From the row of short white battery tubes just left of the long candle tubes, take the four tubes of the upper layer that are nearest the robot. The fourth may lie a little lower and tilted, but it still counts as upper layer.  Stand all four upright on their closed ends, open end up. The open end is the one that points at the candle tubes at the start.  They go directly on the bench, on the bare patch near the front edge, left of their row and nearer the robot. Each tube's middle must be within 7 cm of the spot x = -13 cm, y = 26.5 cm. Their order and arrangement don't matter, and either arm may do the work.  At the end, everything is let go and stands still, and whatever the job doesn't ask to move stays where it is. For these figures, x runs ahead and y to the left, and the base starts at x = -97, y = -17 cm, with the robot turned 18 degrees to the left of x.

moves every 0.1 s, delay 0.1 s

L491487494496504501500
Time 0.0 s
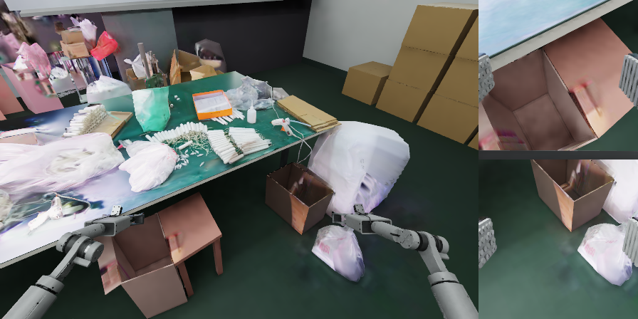C539 R603682395494567574600503505083e612630261 L395683393501566575600499500082e389630258 E500539

L480479483491507502500
L474474483492508503500
L473474484492508503500e449483510
L474475483491508503500e451480513
L473474483491508504500
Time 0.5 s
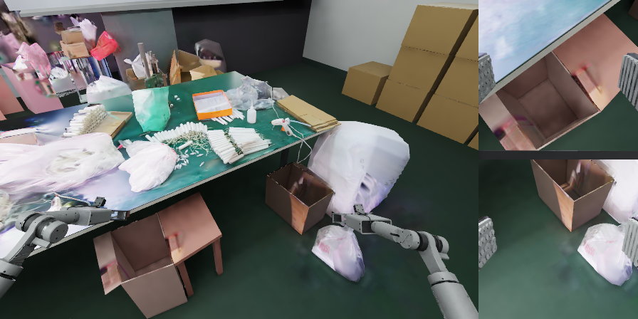C539 R603682395494567574600503505082e612630261 L386669386510576565599499486082e369624262 E500539

L473473484491507504500
L474472485492508503500
L474472484492508503500
L473473484491507503500
L474473485491507503500
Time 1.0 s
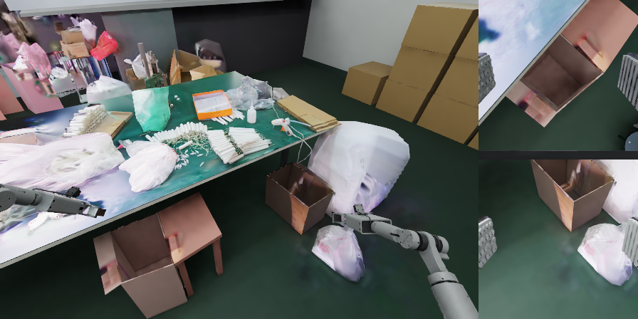C539 R603682395494567574600503505082e612630261 L375654377516586549595500469082e350612270 E500539

L473472485492507503500
L483485491495504502500
L493497498
L498503497
L497503497
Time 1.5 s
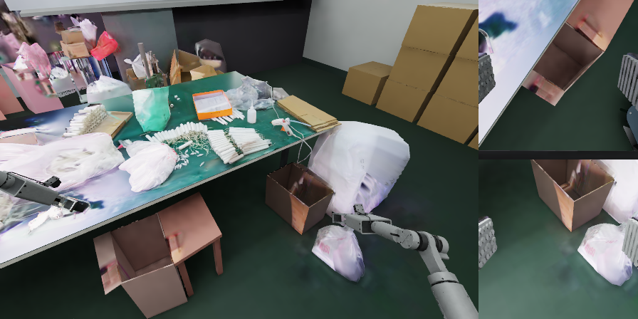C539 R603682395494567574600503505082e612630261 L367644373517590541592500461082e341603276 E500539

L497504496
L497504496
L498502498
L498502498
L498502498
L499502498
L499502498
L498502498
L498502498
L498502498
L499501499
hold
B505500494
B510500489
B514501486
B517501483
B518501483
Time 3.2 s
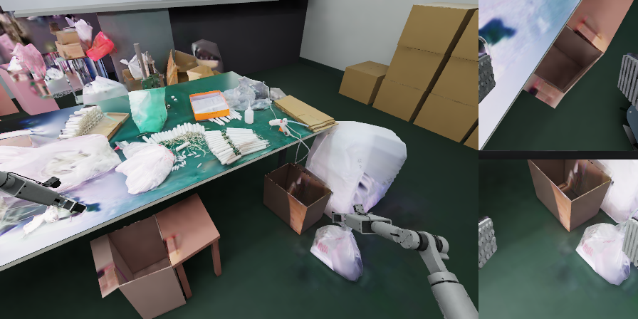C539 R603682396495567574600503504082e612630261 L368645374517590540592500461082e341603277 E500539

B518501483
B518501482
B518501482
B518501482
B518502482
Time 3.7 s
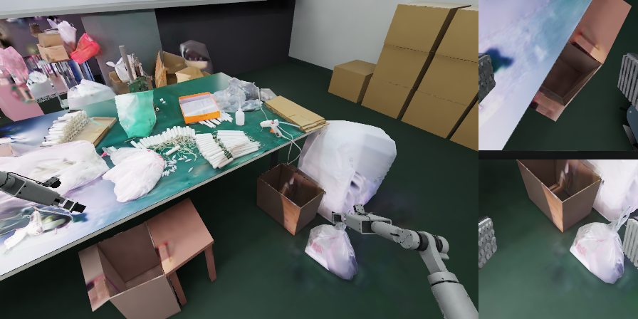C539 R605683392495567574600503504082e613631258 L369646372517590540592500461082e342604275 E500539

B518501482
B518501482
B518501483
B518501482
B518501482
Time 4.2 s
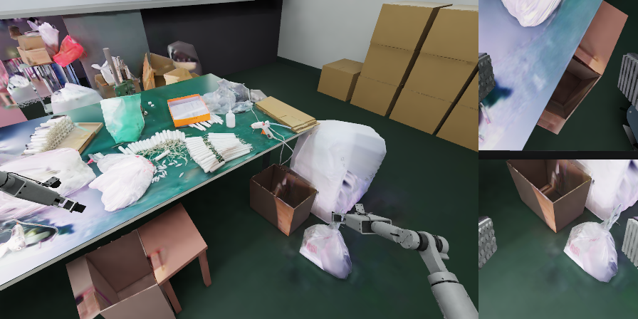C540 R607685388495567574600503504082e615634254 L371648368517590540592500461082e344606270 E500539

B518501482
B518500482
B518500483
B518500483
B518500482
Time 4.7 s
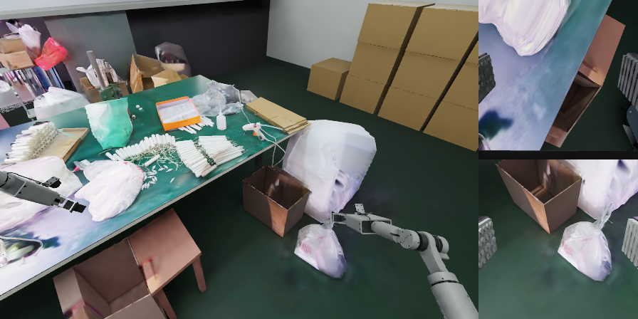C539 R604684390495567574600503504082e612633255 L369647370517590540592500460082e341605273 E500539

B518500482
B518500482
B518500482
B518500483
B519500482
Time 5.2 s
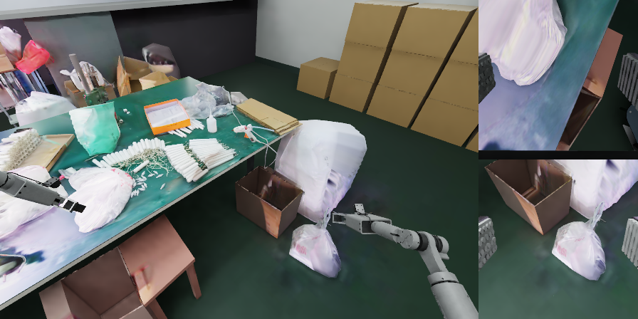C539 R603684390495567574600503503082e611633256 L368647371517590540592500460082e340605274 E500539

B519500482
B519500482
B518500482
B518500482
B518500482
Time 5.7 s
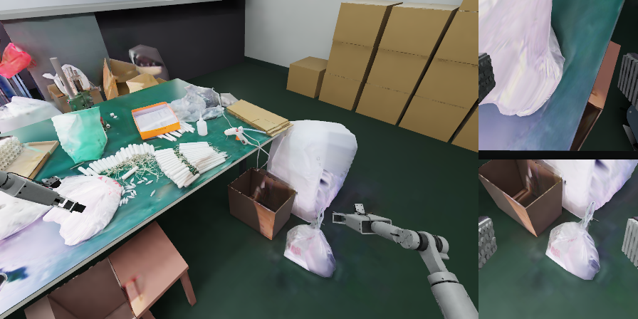C539 R606684392494567574600503505082e616633258 L370647369517590540592500462082e344605271 E500539

B518500482
B518500483
B518500483
B518500482
B518500482
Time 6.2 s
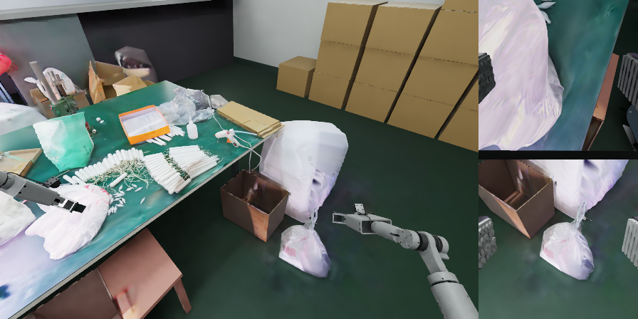C540 R602686388495567574600503503082e609635253 L366649369518590540592500460082e338607273 E500539

B518500482
B518500482
B518500482
B519500482
B519501482
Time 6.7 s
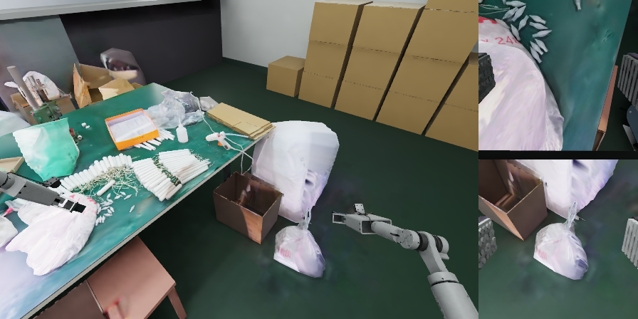C539 R605683392495567574600503504082e613631258 L369645372517590540592500461082e342603275 E500539

B519501482
B518501483
B518500483
B518500483
B518500482
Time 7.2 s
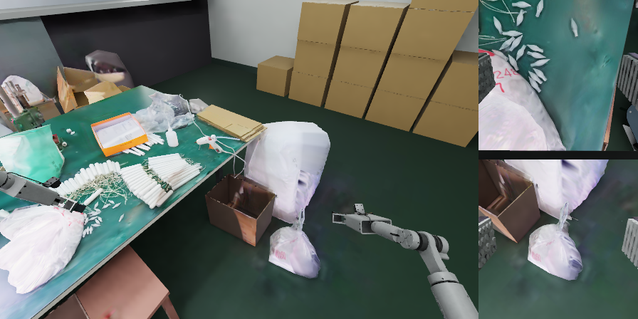C539 R606678389495567574600503503082e613627255 L370641371518590540592500460082e342599274 E500539

B518500482
B518500482
B518500482
B519500482
B519500482
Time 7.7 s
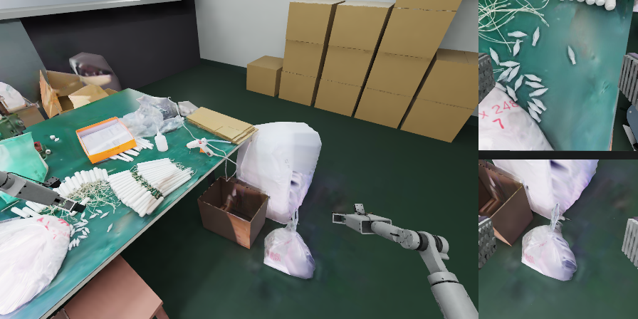C540 R604688390496567574600503503082e611637255 L368651372518590540592500460082e340609275 E500539

B519500482
B518500482
B518500483
B518501483
B518501483
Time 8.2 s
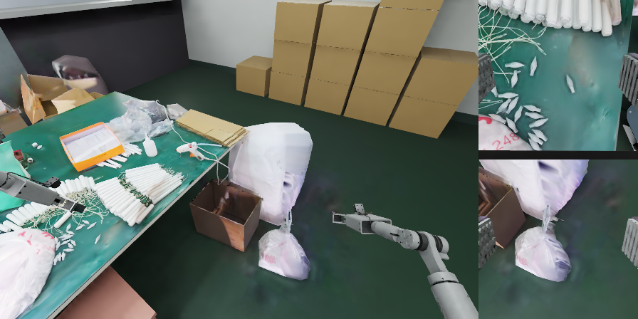C540 R603683388497567575600503501082e608632254 L367646374518590540591500458082e337604278 E500539

B519501482
B518500482
B519500482
B518500482
B518500482
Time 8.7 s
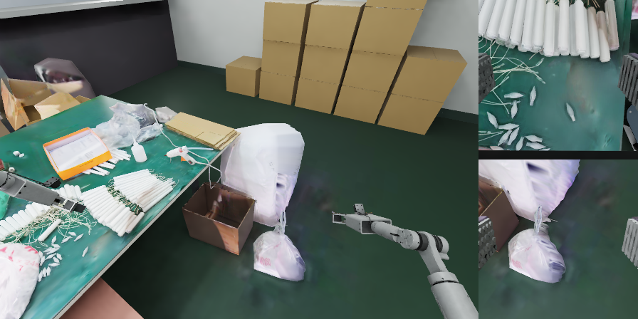C539 R604685388496567574600503502082e611634254 L368648372518590540591500459082e340606275 E500539

B518500482
B514500487
B509500493
hold
hold
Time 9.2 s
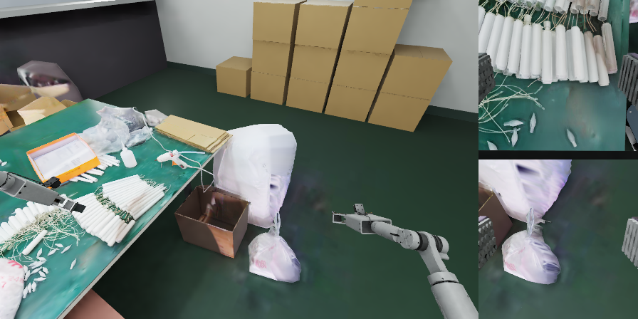C539 R605684393494567574600503504082e614633258 L369647371517590540592500461082e342605274 E500539

hold
hold
L504504502499499503483
L508508503497498507483
L511509504496498508488
L510507505497499506500
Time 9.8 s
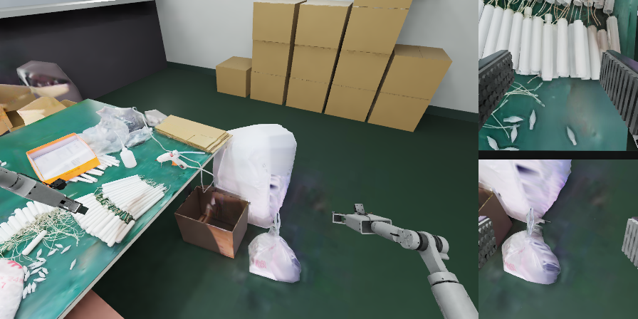C539 R605684393494567574600503505082e614633258 L371650371510592537593505464061e344606277 E500539

L510508505498499506487
L509510504497498506485
L510510503497498506489
L509509504497498507500
L506506503498500504500
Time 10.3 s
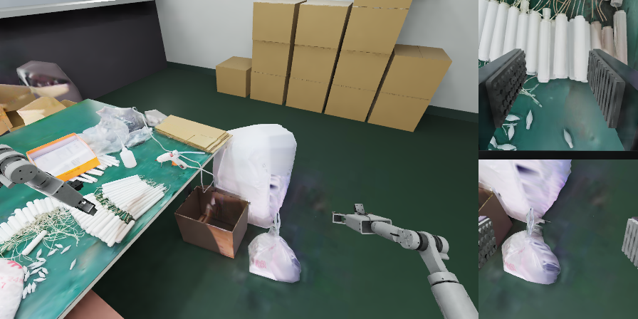C539 R605684393494567574600503505082e614633258 L375655373497595532593514467045e351607286 E500539

L506507503498500503484
L506510503497498506484
L508511504497498506490
L509511503498499506505
L506508502498499505500
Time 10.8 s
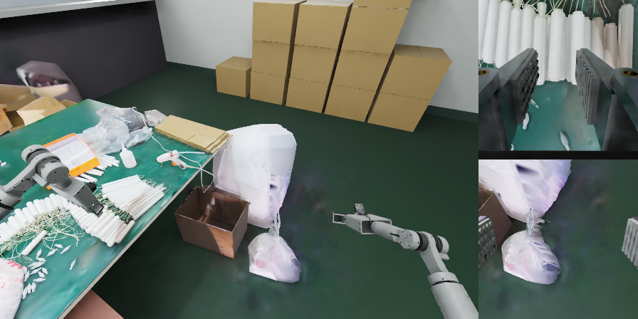C539 R605685393494567574600503505082e614633258 L378660374487596526592521468028e357608293 E500539

L506509502498499504496
L506511503498498505500
L506511502497498505500
L506510503497499505500
L505509503498499505500
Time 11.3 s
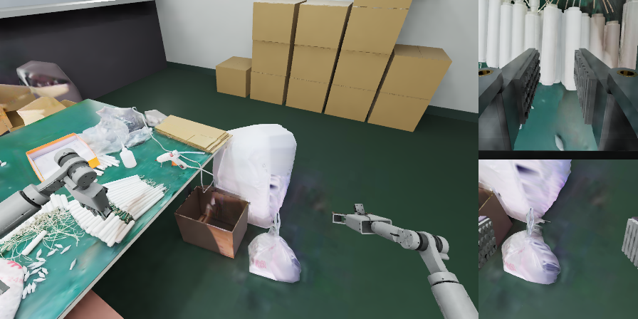C539 R605685393494567574600503505082e614633258 L381666375477595521591529470025e364609298 E500539

L504506502499499503500
L504506501499499502500
L503507501499499503500
L503507501499500503500
L502506501499500502500
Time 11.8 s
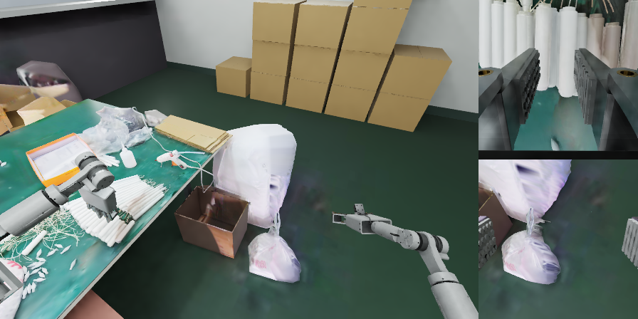C539 R605685393494567574600503505082e614633258 L382670376471594518590534471025e369610301 E500539

L502505501499499501500
L502505500499499502500
L502504500
L502504501499500501500
L501504501
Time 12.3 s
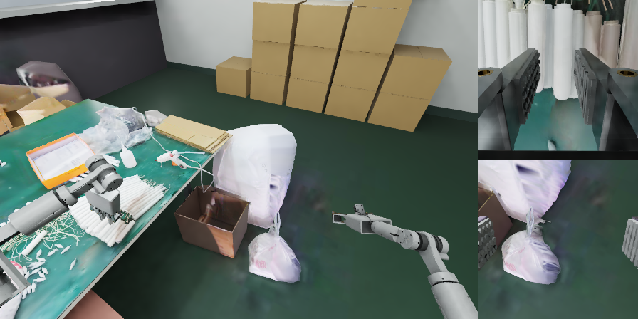C539 R605685393494567574600503505082e614633258 L383673376467593516589536471025e372610303 E500539

L502504501499499502500
L501504500
L502503501
L501504501499500501500
L501504501499500502500
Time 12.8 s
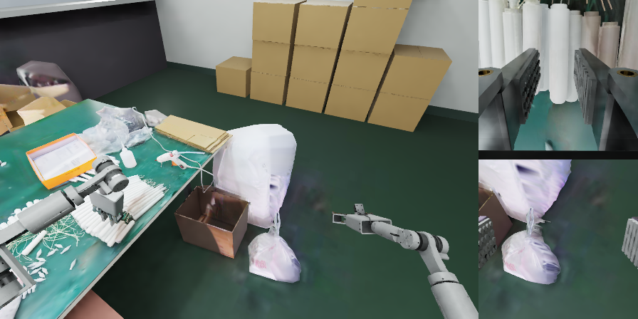C539 R605685393494567574600503505082e614633258 L383675376465593514588537472025e374610304 E500539

L502504501
L502504500500499502500
L501502500
hold
hold
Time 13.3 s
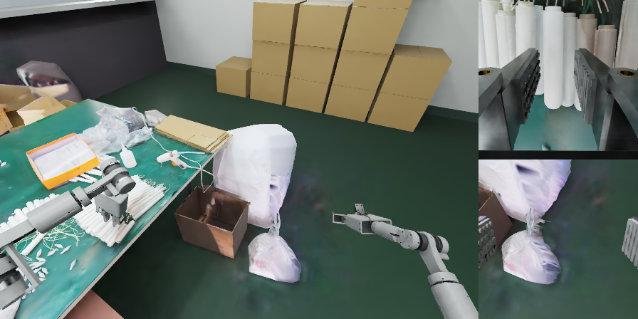C539 R605685393494567574600503505082e614633258 L384677377463592513587540472025e377610305 E500539

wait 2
L499501501
L499503502
L498503503
L498503503499501500500
L499503502
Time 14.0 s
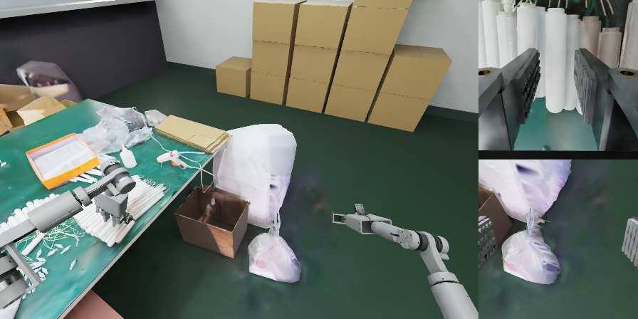C539 R605685393494567574600503505082e614633258 L383678378462592513587540472025e377610305 E500539

L498503502
L498503502
L498503502
L498503502
L499503502
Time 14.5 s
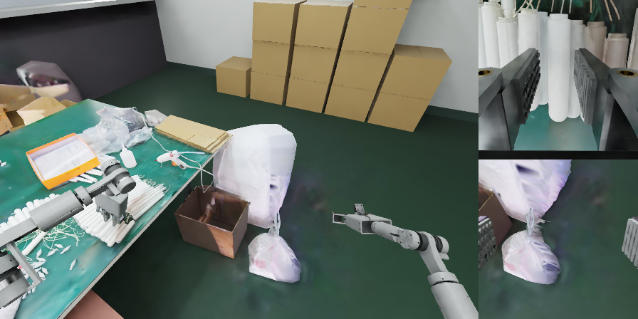C539 R605685393494567574600503505082e614633258 L382679379462592513587540472025e377610306 E500539

L500502501
L499502500
L498503501
L498503500
L499503500
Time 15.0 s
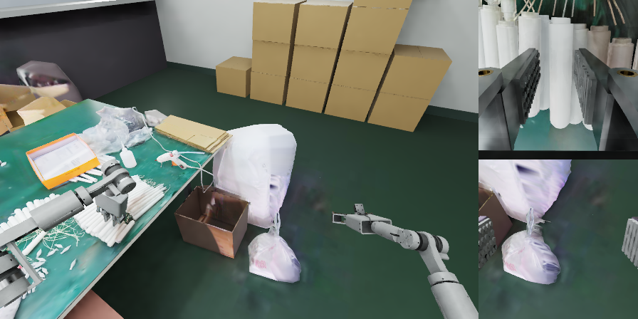C539 R605685393494567574600503505082e614633258 L382681380462592513587540472025e377610306 E500539

L499504500
L499503501
L499503501
L498504500
L498504500
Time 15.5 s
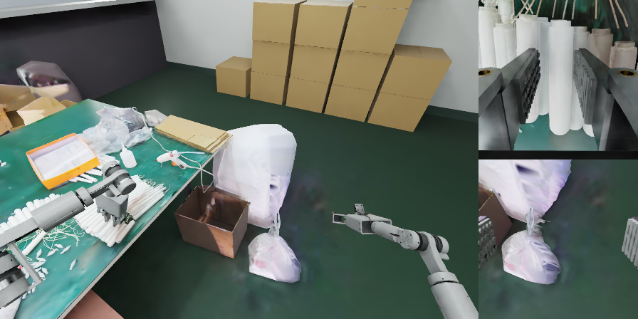C539 R605685393494567574600503505082e614633258 L381682380462592513587540472025e377610306 E500539

L499503500
L500500500
L500500500
L500500499
L500499499
hold
L500500500500500500495
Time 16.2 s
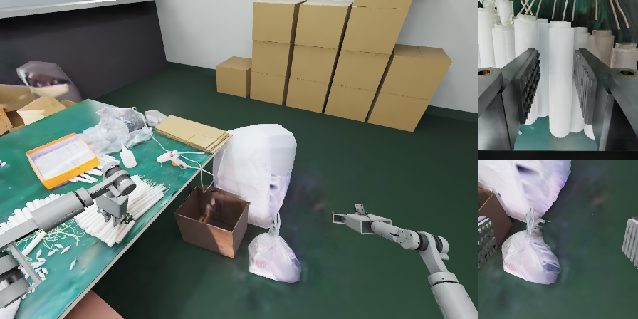C539 R605685393494567574600503505082e614633258 L381682381462592514587540471025e377610306 E500539

L500501500500500500495
L500501500500500500484
L500501500500500500486
L499501500500500500489
L499500500500500500493
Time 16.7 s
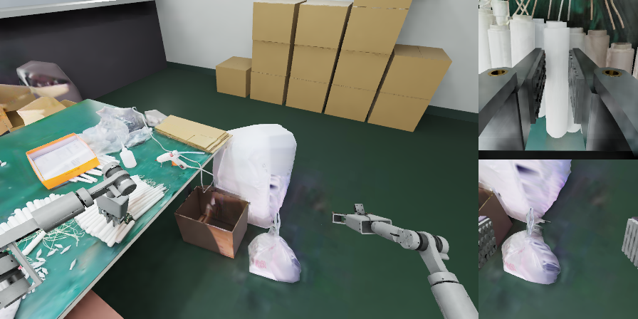C539 R605685393494567574600503505082e614633258 L382683380463592513587540471016e378610306 E500539

L500500499500500500493
L502489498500500500493
L504477498
L503485500
L501496502
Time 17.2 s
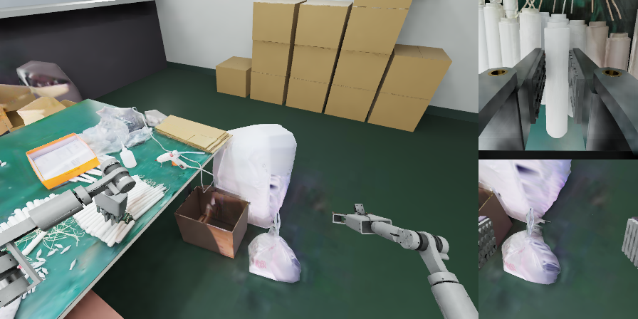C539 R605685393494567574600503505082e614633258 L383678379462592513587540471016e377610306 E500539

hold
hold
hold
hold
L493491488508498499507
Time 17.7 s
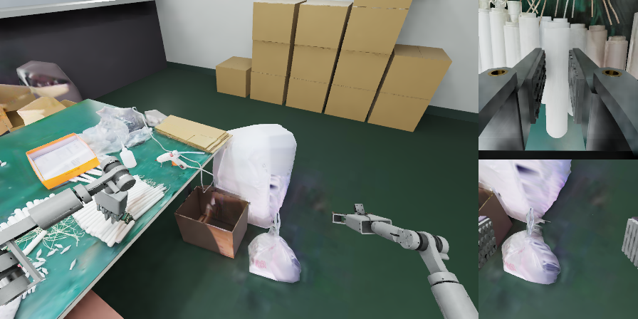C539 R605685393494567574600503505082e614633258 L383677380462592514587540471016e376610304 E500539

L486482476516497498500
L481482469517497497500
L480482468518497497500
L485491477517497498500
L491501485515497498500
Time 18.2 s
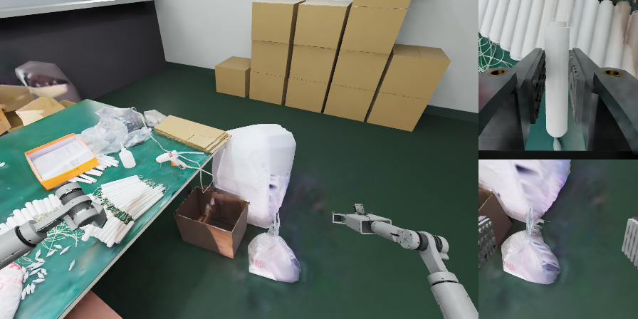C539 R604684393494567574600503505082e614633258 L376668369465585539590542489016e361616282 E500539

L493503487515497498500
L493503487515497497500
L493503487515498497500
L493503487515497498500
L493504487515497498500
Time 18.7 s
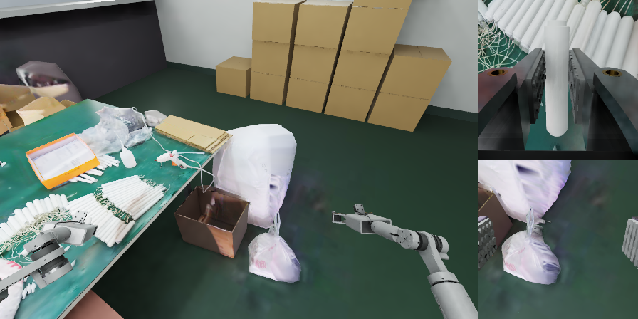C539 R604684393494567574600503505082e614633258 L372666364466570563592538508016e355618256 E500539

L494503488515497498500
L492504487515497498500
L494503487515497498500
L493504486514497498500
L493504488515497498500
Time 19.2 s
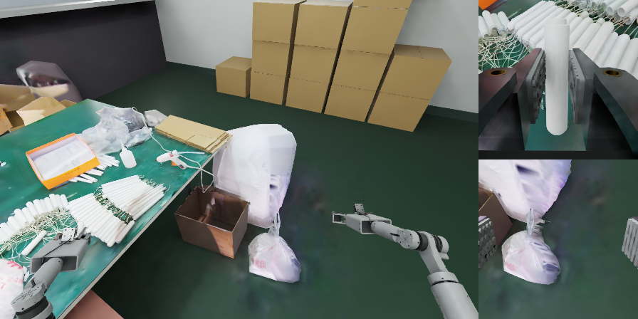C539 R604684393494567574600503505082e614633258 L369666360465549580593529523016e357618234 E500539

L492503489515497498500e514500473
L494503490514498498500
L495503492508498500500
L497503494507498500500
L497501494511498498500
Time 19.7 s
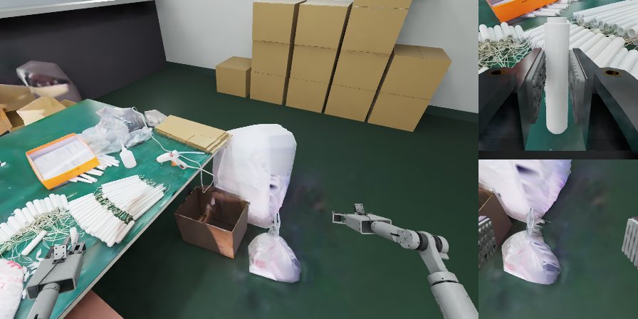C539 R604684393494567574600503505082e614633258 L366667355462529588592519534016e362617224 E500539

L497501494510499499500
L497502495509499499500
L497502496509498499500
L498502496508499499500
L500502496507499499500
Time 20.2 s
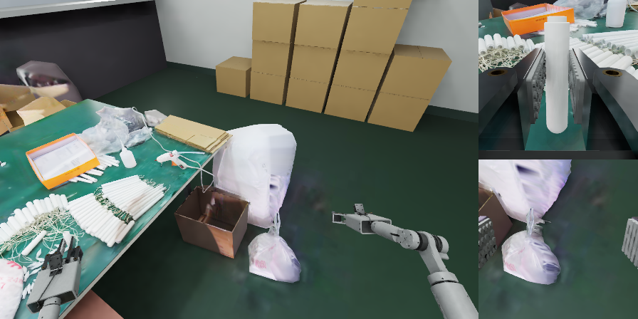C539 R604684393494567574600503505082e614633258 L364668352459514590591509540016e364619225 E500539

L499501498503499500500
L500502499504500500500
L499503498507499499500
L499503498506499499500
L500503499506499499500
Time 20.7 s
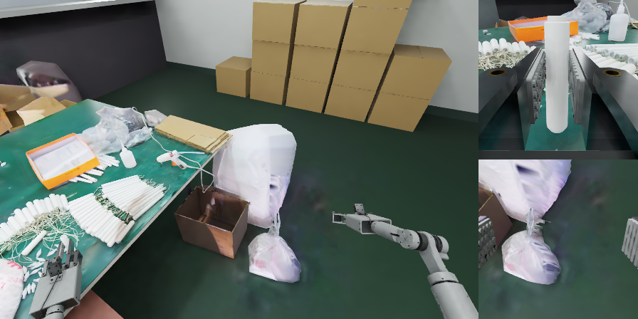C539 R604684393494567574600503505082e614633258 L363669350457504590590503543016e366621227 E500539

L500503499506499499500
L500503499503500500500
L500504500
L500504500
L500504500
